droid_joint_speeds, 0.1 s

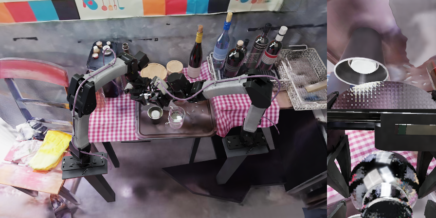R joints 63 96 62 3 0 0, 223 37 181, 39 76 -52, 89 -46 1, 63. L joints -45 113 101 -71 23 -109, 240 69 152, -20 -35 -92, 89 -46 -2, 74. Camera -446 76 1081, 54 -7 -84, -13 -99 0

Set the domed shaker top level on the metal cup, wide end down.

[0.00, 0.00, 0.00, 0.00, 0.00, 0.00, 0.31, 0.00, 0.00, 0.00, 0.00, 0.00, 0.00, 0.63]
